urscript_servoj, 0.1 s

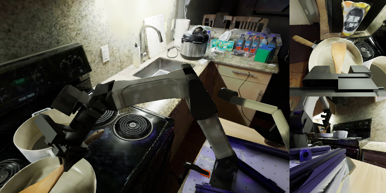R joints 31 120 109 -39 -30 -38, 419 327 181, 22 72 -66, 97 -20 10, 15. Camera 65 471 629, 42 -72 -55, -86 -51 0
servoj([0.5465, 2.0908, 1.8943, -0.6746, -0.5245, -0.6647])
rq_move(204)

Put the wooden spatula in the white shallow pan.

servoj([0.5362, 2.0956, 1.8121, -0.5961, -0.5620, -0.6124])
rq_move(255)
